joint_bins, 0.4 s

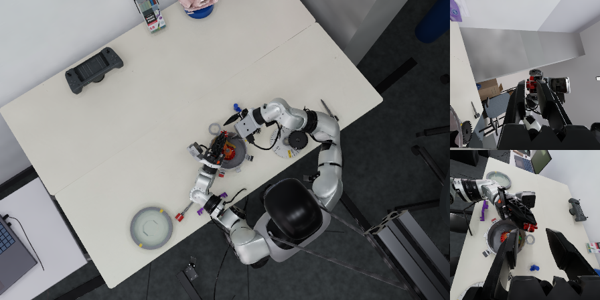R joints -77 -53 32 -7 33 44 60, 324 -13 232, 23 78 -58, 95 -4 32, 41. L joints -38 -3 31 16 -93 76 -10, 329 12 212, 46 -73 50, -27 42 87, 16. Camera 76 163 1440, 17 -10 -98, -56 -83 -1

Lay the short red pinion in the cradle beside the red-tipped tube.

128 137 133 131 125 128 122 129 128 128 128 128 128 128 128 0
